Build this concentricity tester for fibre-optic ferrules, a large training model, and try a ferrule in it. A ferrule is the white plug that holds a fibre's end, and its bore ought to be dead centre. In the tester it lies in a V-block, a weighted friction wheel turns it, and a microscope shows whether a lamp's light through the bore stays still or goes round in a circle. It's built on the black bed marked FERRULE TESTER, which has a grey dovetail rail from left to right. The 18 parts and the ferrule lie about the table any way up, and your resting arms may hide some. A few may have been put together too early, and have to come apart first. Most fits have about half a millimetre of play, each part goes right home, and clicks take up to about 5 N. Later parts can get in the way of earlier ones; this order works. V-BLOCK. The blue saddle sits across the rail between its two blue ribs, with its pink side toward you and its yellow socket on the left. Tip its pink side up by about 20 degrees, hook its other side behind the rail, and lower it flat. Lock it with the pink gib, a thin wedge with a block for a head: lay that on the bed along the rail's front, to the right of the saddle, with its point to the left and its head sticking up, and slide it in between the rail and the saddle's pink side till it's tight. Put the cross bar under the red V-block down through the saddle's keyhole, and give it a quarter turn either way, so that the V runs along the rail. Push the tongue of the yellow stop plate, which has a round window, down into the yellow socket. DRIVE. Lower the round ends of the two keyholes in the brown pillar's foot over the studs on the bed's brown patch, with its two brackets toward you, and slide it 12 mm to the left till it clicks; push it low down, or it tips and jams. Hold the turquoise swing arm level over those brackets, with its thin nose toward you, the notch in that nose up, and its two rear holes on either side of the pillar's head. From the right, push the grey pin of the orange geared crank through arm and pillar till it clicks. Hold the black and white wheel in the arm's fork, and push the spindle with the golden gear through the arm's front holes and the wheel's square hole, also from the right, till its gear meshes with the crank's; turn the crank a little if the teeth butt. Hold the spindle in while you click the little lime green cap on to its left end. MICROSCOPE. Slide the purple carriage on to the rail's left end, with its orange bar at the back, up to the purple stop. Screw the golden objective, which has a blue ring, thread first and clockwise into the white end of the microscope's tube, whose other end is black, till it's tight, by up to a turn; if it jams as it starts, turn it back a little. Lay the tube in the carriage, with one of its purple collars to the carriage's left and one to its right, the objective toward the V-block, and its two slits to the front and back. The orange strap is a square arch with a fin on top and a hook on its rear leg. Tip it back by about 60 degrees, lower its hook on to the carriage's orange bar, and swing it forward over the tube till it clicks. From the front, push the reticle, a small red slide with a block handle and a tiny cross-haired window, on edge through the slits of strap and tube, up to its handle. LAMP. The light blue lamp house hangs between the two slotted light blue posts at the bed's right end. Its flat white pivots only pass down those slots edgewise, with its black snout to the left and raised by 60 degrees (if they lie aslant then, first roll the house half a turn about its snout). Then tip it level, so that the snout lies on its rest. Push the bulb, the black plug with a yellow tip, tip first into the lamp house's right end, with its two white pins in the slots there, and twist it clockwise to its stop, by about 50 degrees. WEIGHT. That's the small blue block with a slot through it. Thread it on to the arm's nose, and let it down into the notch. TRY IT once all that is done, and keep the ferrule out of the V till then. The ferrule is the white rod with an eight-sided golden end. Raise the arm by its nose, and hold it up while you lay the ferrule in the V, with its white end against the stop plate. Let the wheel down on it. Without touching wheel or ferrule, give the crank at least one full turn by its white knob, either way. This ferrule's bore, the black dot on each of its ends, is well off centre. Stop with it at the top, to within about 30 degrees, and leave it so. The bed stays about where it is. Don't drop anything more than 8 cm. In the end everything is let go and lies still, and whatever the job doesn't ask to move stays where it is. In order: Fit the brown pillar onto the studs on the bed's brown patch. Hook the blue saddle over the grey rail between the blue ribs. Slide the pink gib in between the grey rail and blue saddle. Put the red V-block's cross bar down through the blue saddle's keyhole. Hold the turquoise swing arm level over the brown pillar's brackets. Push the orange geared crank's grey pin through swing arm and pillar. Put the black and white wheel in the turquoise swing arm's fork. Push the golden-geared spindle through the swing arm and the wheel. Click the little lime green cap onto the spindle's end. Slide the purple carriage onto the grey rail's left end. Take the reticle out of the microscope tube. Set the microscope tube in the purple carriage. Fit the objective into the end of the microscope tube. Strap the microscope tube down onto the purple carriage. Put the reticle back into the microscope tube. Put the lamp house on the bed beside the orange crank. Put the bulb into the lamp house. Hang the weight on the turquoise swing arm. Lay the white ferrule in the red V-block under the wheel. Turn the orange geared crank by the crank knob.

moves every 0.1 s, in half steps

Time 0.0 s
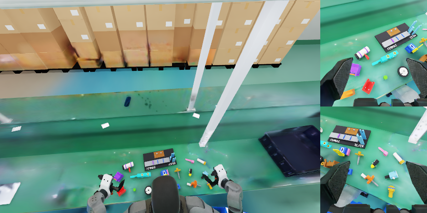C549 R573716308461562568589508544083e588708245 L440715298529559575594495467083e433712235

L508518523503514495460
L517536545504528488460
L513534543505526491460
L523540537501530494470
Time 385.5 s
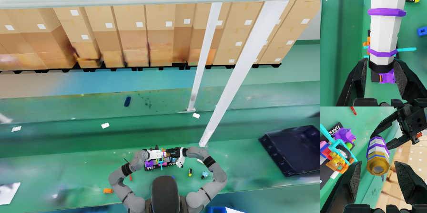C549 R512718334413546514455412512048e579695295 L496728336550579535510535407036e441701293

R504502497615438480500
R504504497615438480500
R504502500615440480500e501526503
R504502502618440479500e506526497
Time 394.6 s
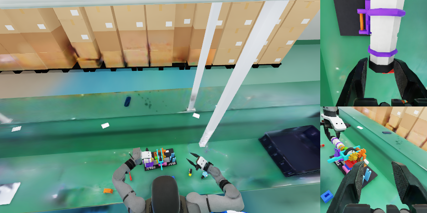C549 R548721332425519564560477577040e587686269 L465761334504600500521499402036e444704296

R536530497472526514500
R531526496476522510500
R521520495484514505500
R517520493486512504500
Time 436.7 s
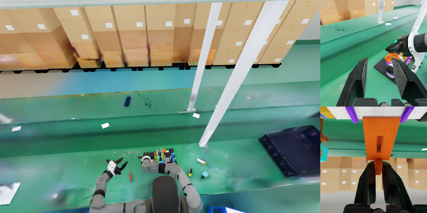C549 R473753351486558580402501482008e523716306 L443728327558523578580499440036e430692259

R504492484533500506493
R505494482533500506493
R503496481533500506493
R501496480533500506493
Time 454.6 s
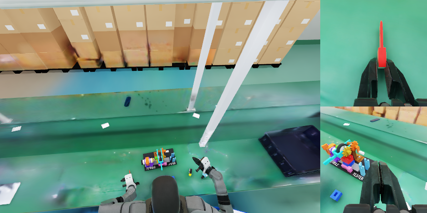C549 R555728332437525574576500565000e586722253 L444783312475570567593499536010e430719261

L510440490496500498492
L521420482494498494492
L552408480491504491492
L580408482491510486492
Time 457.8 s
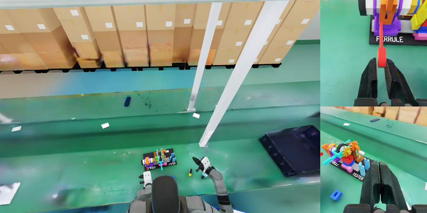C549 R555728332437525574576500565000e586722253 L479768313484570570597499522010e455747250

L522510493496502495492e525508491
L514504499
L511500506
L511500508
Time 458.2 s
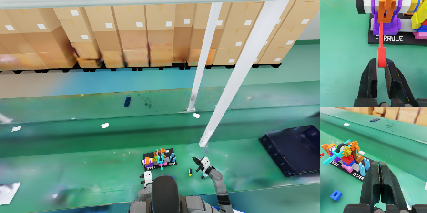C549 R555728332437525574576500565000e586722253 L479769314483570569597501523010e458748250

L513500509
L514500508498502495492
L513500505499502493492
L514500499498502495492
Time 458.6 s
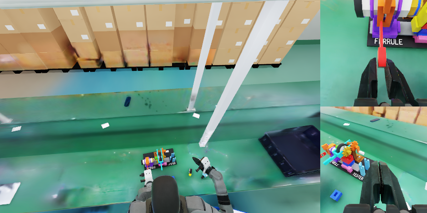C549 R555728332437525574576500565000e586722253 L479769316483570569597500523010e459748252

L514500496498504495492e512504495
L514498496498504495492
L514498496500504496492
L515496497500504496492
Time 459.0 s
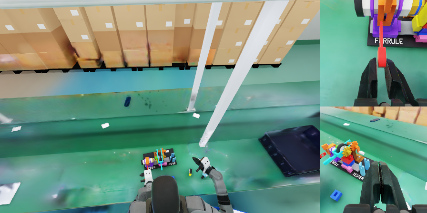C549 R555728332437525574576500565000e586722253 L479769316484571569597500523010e459749251

L514498496
L508498498
L505500498
L503500499
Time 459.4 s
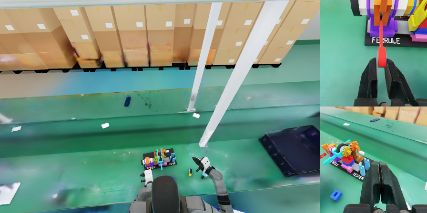C549 R555728332437525574576500565000e586722253 L480769316485571569598499522010e460749251

hold
hold
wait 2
L498498504503500499492
L498496508
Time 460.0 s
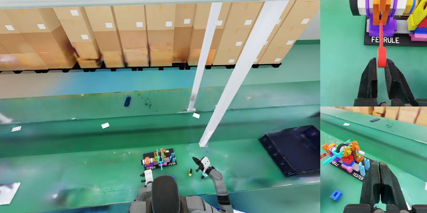C549 R555728332437525574576500565000e586722253 L481769315486571569598498521010e460749251

L496494512504500497492
L496494512
L499498506
hold
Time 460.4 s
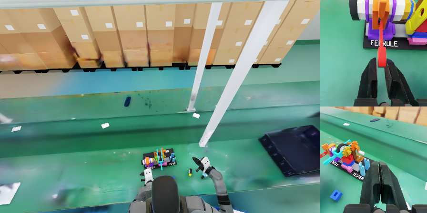C549 R555728332437525574576500565000e586722253 L481768317487570570598496522010e460749252

hold
hold
L497502501
L495502502501498503492
L495500502
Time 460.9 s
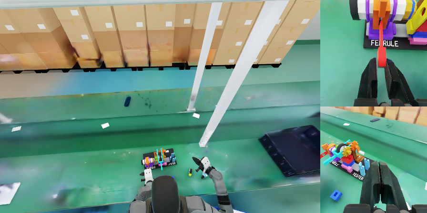C549 R555728332437525574576500565000e586722253 L480768317487570570598497522010e460749252

L496500503
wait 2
L498500504
L497498505
L498500508
L497500510
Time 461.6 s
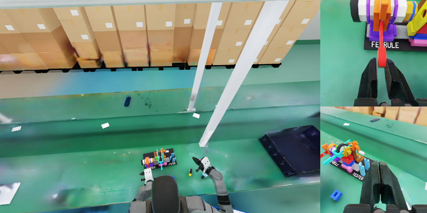C549 R555728332437525574576500565000e586722253 L480768318486570570597497522010e460749253

L496500512
L496500512
L496502512
L498502512e512504507
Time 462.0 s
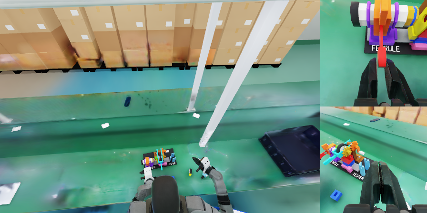C549 R555728332437525574576500565000e586722253 L479768320486569571597497522010e460749255

L498502512e514504508
L496500512
L493500512
L495500513
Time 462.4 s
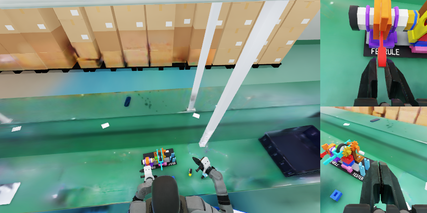C549 R555728332437525574576500565000e586722253 L479768323486569571598497522010e461750256

L495500513
L496500512
L496500512
L498500512
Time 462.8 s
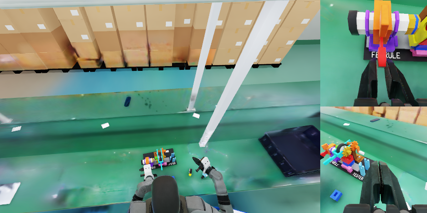C549 R555728332437525574576500565000e586722253 L478768325486569571598498522010e461750258

L498502512
L498502512
L498500512e511504508
L495500513e513504509
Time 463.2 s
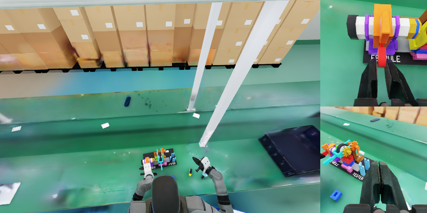C549 R555728332437525574576500565000e586722253 L478768327486570570598497522010e461750260

L495500513
L494500515
L494498511
L494496508502498501492
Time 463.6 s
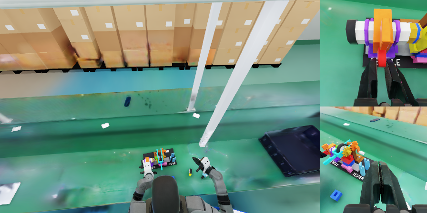C549 R555728332437525574576500565000e586722253 L478768329486570570598497522010e462750262

L495496504
L497496505
L498496504
L498496504
L498496504
L496496503
L496496503
L498498504
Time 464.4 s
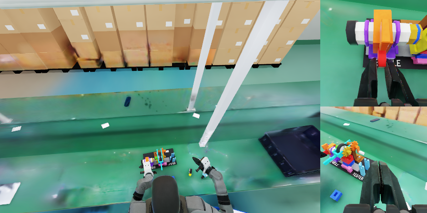C549 R555728332437525574576500565000e586722253 L477768329486570570597497522010e462750262

L499498502
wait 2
L500500500
L500500500500500500514
L498500499500500500511
L501500498500500500508
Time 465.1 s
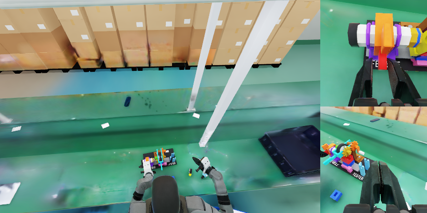C549 R555728332437525574576500565000e586722253 L477767330486569571597496523020e462750262

L503504495
L503504495
L502504496
hold
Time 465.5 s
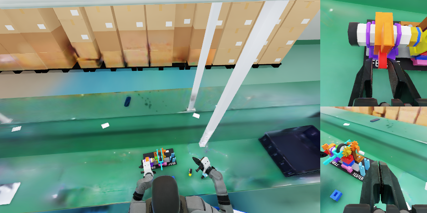C549 R555728332437525574576500565000e586722253 L477768329486569571597497523020e462750261

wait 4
R507520508486502492540 L505504487
R512540516472502485540 L508506472499498502500
R512556516461504479540 L509506466
R509562512459504478521 L510500469
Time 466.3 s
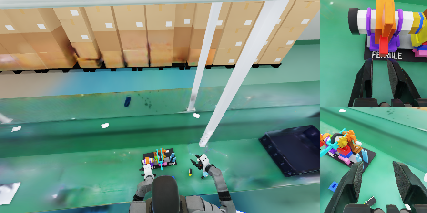C549 R557733334441542569577501564046e588718258 L478770324485570570597498523020e462750257

R507564504461506475507 L504494471506500494500
R509564500462506473500 L501486473509500487500
R513564493466506470500 L485480476516504475500
R519562490467506469500 L474478481522506467500
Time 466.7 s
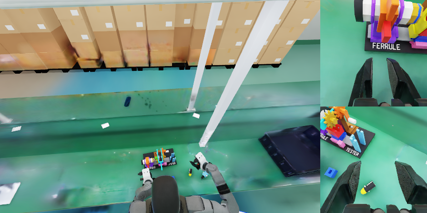C549 R558743334452565560578500562050e590712264 L477769318492569572597489521020e459748248

R525564486469508465500 L451470494528516470500
R531562485472510464500 L442462510532522474500
R535562480472510462500 L431452527534530487500
R540560476473510461500 L431450536533532490500
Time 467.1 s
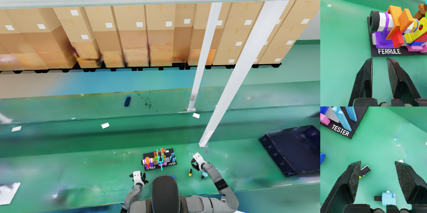C549 R563753332471582550580492559050e590709269 L468765318513557581597474503020e447738238

R544556474476508460500 L431442540530532498500
R547556471476508460500 L433438541530530500500
R536538479484506471500 L451452528522518501500
R538536480484506471500 L454448527521518502500
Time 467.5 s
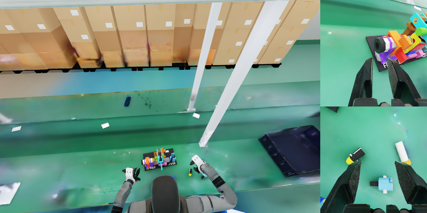C549 R568761328489591540580484558050e589708273 L460757323529545585595473482020e440731240

R544536478484506466500 L454436527524522506500
R536528483487504473500 L455444524519518508500
R542530477486504472500 L455438521521516507500
R547530475483504468500 L455428521525520509500
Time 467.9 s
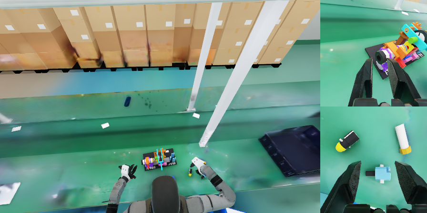C549 R574766324504595532578477559050e589709275 L456748327540537584591478466020e436728242

R540524481487504473500 L457436517522516510500
R540522476486504472500e496496516 L457434513522516510500
R541518479486502472500e496492516 L459436509520518509500
R538518475485502474500 L456432510521518511500
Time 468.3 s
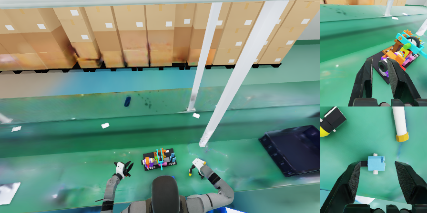C549 R580769322520595525573468560050e588709278 L451739328550530581586486452020e433724245

R527514478489502483500 L467452507516508509500
R515506490494502490500 L470460502514506508500
R505500498 L470460500514506508500
Re499486506 L468460501514506508500
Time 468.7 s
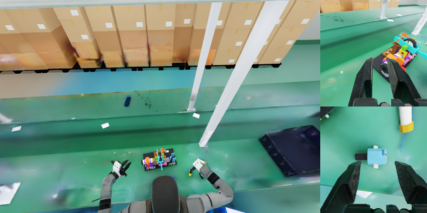C549 R583770319526594521572467561050e588710279 L448735328555527579583491445020e432722246

Re500480504 L471460503514504508500
L474466502512504507500
R501504498 L476468503511502506500
L476470503509502505500
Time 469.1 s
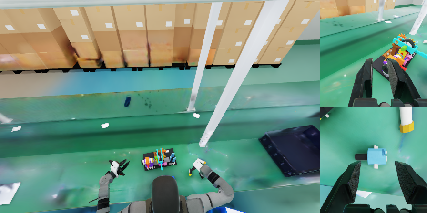C549 R583770319526594521572467561050e588708279 L446732327558525578581494441020e431721247

R504498502 L478470502509500505500
L478470502509500505500
L478472502511500506500
Re501486503 L480476503509500505500
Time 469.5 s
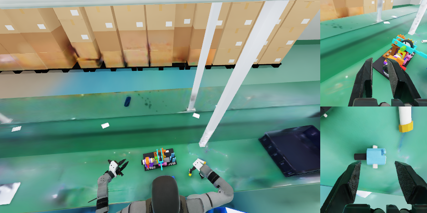C549 R583770320526594521572466561050e588707280 L445730327560524577579496439020e431720248

Re501486503 L484480505507498504500
L486482504505496503500
R499504497 L486482504505496503500
R500500500 L486482504505496503500
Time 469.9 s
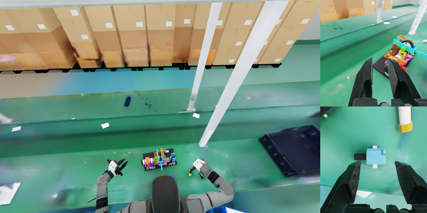C549 R583770319526594521572466561050e588706280 L444729327559524577580498439020e431720248

L489486503
L493492501
L497496501
hold
